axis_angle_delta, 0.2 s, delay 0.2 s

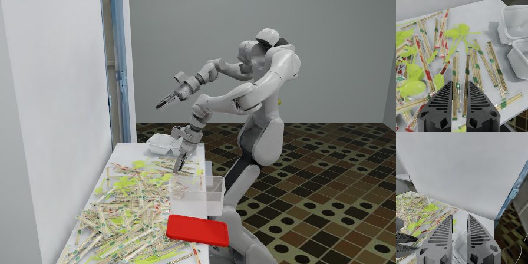R 451 -267 262, 87 11 -47, 13 -99 0, 44. L 439 -21 20, 28 -26 -92, -69 -73 0, 45. Camera 962 1683 860, -32 -88 -34, -94 35 0

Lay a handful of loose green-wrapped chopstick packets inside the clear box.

right position: 0.0 0.0 0.0; rotation: 0.43 0.85 0.29 0.1; gripper: 4.5
left position: -0.1 0.1 -0.3; rotation: 0.00 1.00 0.08 0.4; gripper: 2.9
